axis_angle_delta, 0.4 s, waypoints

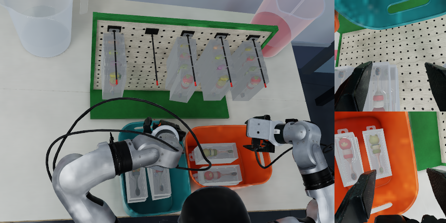R 285 -217 207, 29 36 -89, 96 -13 26, 60. L 302 29 231, 65 -13 -75, 25 97 6, 61. Camera 8 211 978, 39 -24 -89, -7 -97 23

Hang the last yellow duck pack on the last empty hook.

right position: 0.0 0.1 0.0; rotation: 0.74 0.53 0.42 0.1; gripper: 6.0
left position: -6.1 3.4 -4.2; rotation: 0.11 0.88 0.47 34.9; gripper: 6.0
